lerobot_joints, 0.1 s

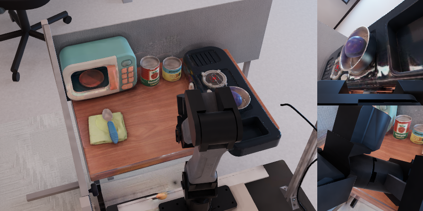R joints -11 78 9 32 40 77, 270 -129 27, 48 -75 -45, -72 -4 -69, 23. Camera -486 266 999, 64 -21 -74, -31 -95 0
{"j1.pos": -10.6, "j2.pos": 77.9, "j3.pos": 9.1, "j4.pos": 32.3, "j5.pos": 40.3, "j6.pos": 76.5, "grip.pos": 31}

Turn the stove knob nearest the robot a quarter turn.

{"j1.pos": -10.9, "j2.pos": 80.3, "j3.pos": 7.9, "j4.pos": 38.8, "j5.pos": 39.4, "j6.pos": 77.6, "grip.pos": 17}
